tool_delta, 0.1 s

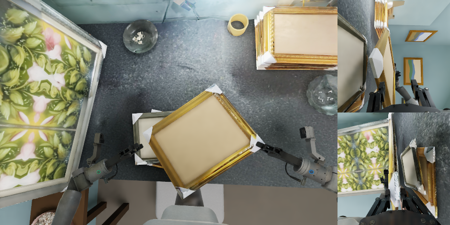R 255 720 -26, -89 13 45, 9 99 -11, 19. L -200 721 -35, 86 2 51, -3 -100 9, 50. Camera 880, -11 99 13, 99 11 0

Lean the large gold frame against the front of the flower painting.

R518493496502495499481 L504492508499497499499
